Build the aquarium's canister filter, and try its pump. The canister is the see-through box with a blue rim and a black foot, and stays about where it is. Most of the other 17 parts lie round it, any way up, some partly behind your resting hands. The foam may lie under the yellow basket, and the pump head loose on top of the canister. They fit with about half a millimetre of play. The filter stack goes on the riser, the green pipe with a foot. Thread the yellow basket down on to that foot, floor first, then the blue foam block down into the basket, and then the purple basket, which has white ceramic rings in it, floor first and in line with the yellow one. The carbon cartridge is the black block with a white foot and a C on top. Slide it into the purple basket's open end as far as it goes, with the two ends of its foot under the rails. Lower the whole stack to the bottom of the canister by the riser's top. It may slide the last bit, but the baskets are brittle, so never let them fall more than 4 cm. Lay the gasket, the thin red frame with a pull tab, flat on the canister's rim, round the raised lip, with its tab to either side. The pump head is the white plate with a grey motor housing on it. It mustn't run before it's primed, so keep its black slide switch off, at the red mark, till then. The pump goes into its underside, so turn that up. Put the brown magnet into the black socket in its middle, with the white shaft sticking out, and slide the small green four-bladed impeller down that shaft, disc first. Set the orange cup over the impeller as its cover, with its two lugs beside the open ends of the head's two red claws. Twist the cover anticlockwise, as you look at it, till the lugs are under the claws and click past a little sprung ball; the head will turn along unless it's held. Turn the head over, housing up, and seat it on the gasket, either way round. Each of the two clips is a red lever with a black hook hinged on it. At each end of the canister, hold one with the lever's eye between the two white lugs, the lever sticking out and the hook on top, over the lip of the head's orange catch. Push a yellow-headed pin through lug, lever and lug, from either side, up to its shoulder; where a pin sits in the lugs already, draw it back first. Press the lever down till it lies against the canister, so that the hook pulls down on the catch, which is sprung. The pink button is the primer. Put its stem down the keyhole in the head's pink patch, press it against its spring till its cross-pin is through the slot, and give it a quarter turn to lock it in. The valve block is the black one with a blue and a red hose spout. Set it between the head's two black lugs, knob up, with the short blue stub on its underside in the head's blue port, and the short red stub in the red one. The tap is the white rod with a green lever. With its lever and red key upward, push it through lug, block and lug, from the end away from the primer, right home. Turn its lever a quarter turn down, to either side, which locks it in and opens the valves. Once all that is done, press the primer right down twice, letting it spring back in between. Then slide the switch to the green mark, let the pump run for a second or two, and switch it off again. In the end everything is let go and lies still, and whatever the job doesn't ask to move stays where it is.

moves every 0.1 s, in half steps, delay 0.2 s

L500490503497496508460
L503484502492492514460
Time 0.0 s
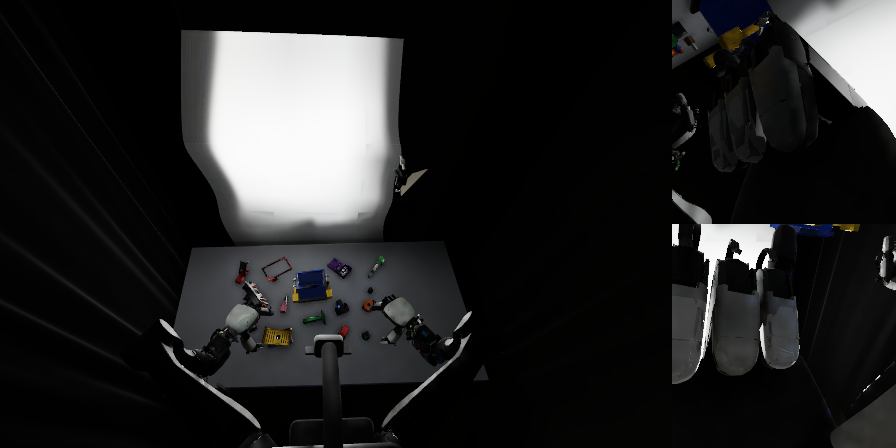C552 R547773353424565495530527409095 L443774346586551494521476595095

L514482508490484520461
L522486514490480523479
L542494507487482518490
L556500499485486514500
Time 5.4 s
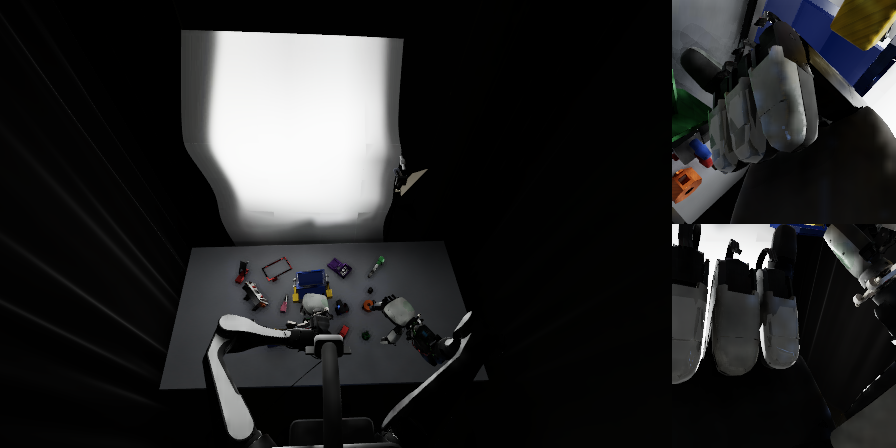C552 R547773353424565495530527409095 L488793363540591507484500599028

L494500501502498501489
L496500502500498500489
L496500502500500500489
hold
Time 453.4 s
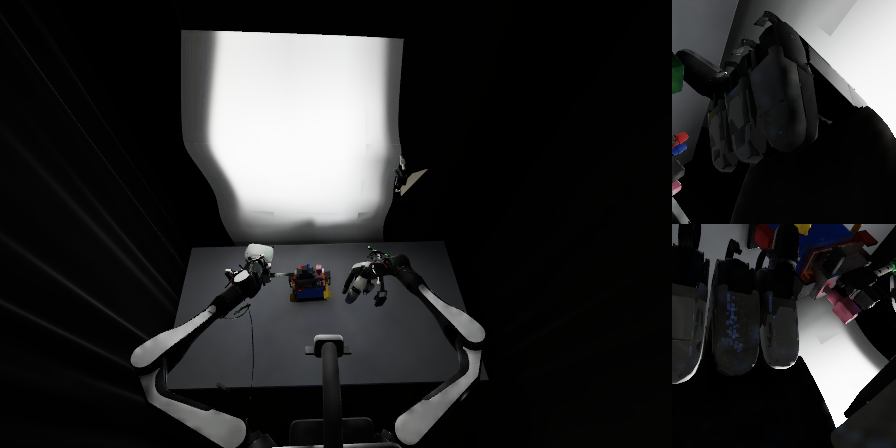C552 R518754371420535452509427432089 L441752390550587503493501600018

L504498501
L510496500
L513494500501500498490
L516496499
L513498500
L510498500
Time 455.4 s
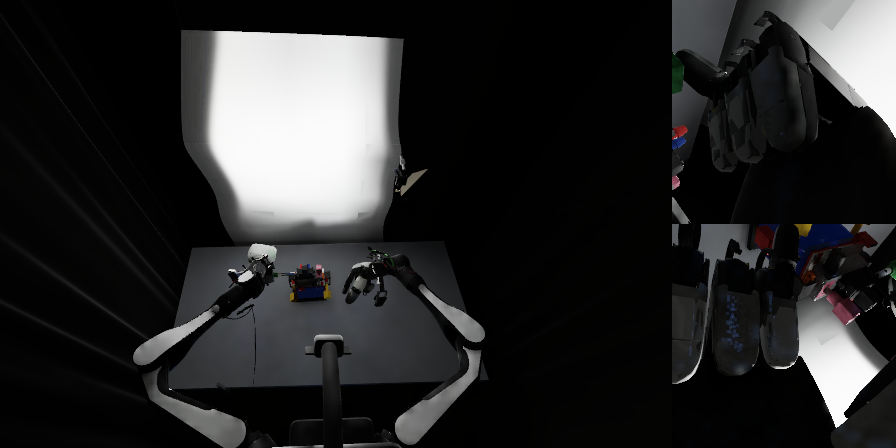C552 R518754371420535451509427433089 L444752390550586503492500600018

L514502501
L517500500
L519500502
L523502503
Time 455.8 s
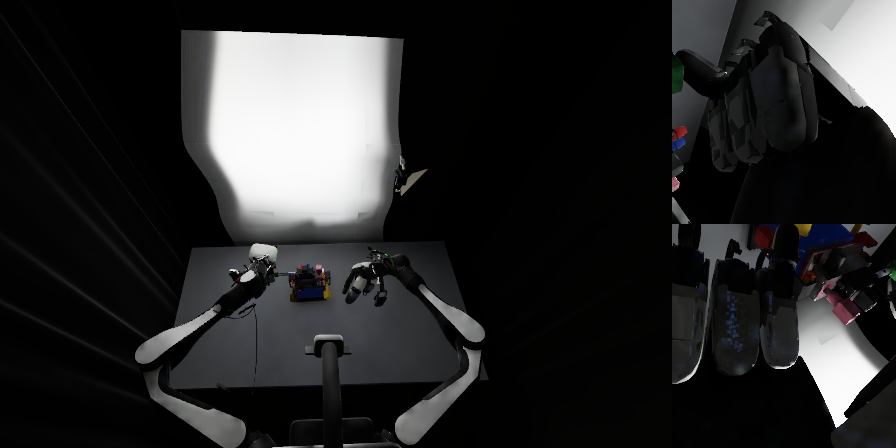C552 R518754371420535451509427433089 L445752390549587504491500600018

L528502503
L532500501
L524500501
L513500500
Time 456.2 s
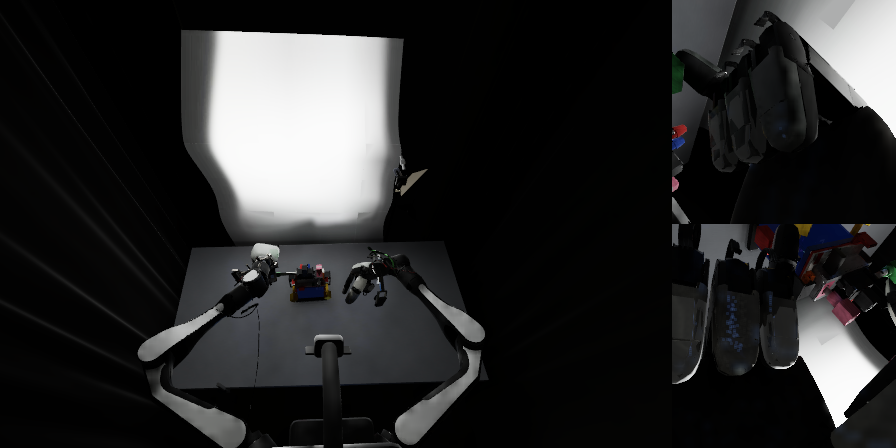C552 R518754371420535451509427433090 L447752391549587504491500600018

L508500499
L506500499
L506500499
L506500499
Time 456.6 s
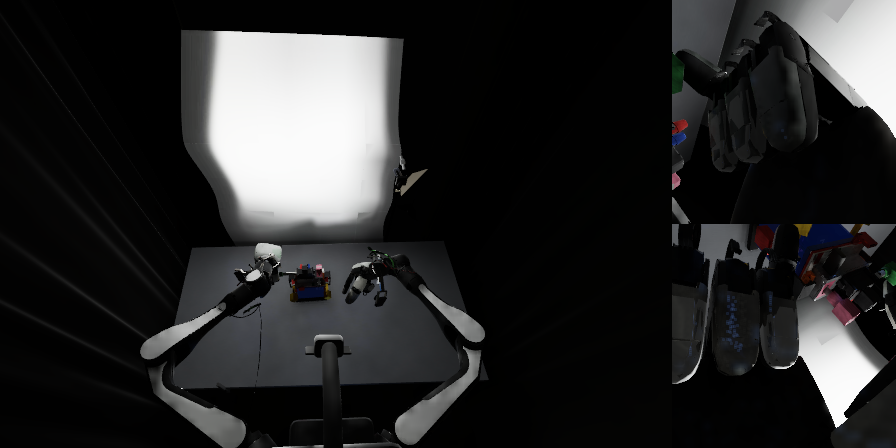C552 R518754371420535451509427433090 L449752391549587504492500600018

L506500499
L506500499
L503500500
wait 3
L511500498
L518500499
L526500499
L526500499
L523500500
L516500499
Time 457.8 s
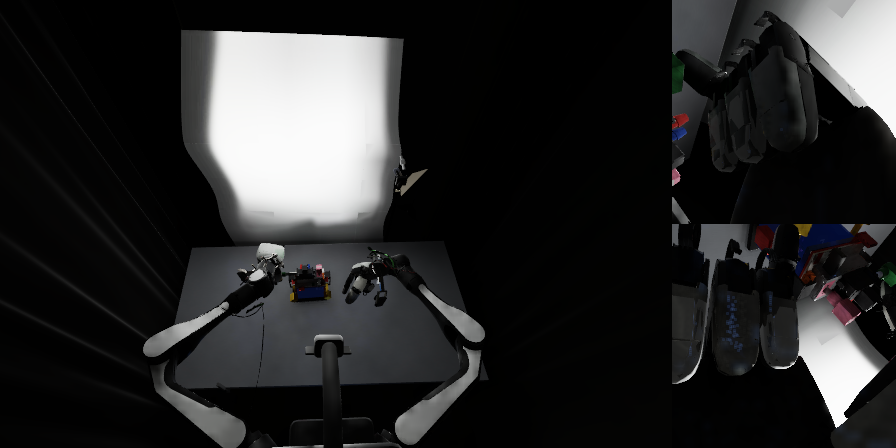C552 R518754371420535451509427433090 L452752391550587504492501600018

L514500501502500501490
L514500501
L516500502
L513500502
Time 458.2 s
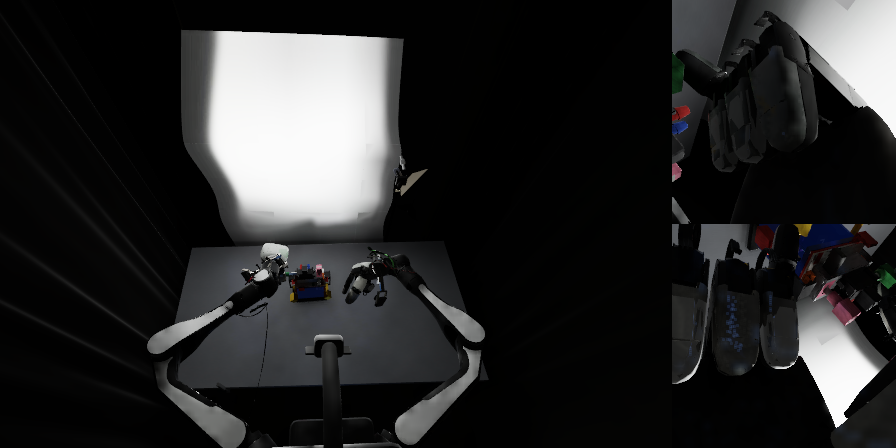C552 R518754371420535451509427433090 L455752391550586504492500600018

L508500503
hold
L496500502
L493500502
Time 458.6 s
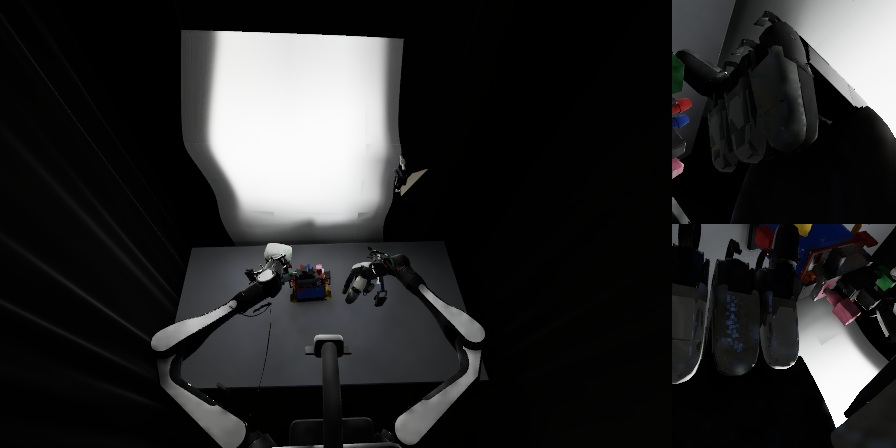C552 R518754371420535451509427433090 L458752391550586504493500600018

L493500502
L493500502
L494500501
L496500499
L496500499
L496500502
L496500502
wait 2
L500502497504496501490
L504502495506494499490
L504500498
L506498502
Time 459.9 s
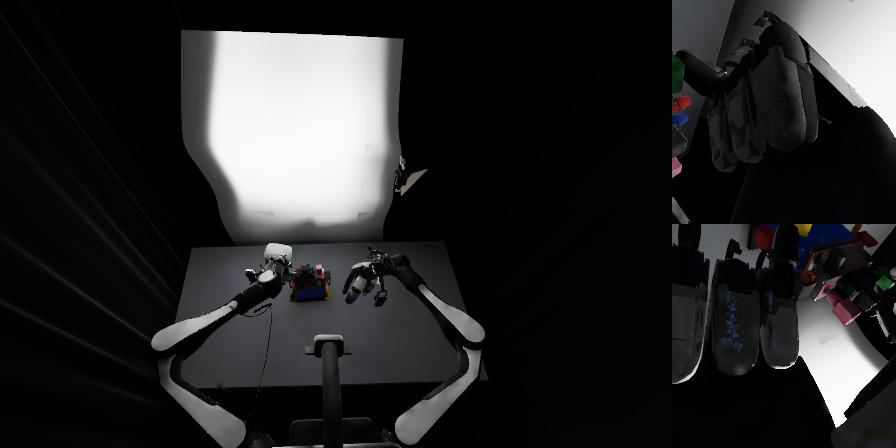C552 R518754371420535451509427433090 L458752391551586506490499600018

L508498503
L513498502
L516500502
L517500500
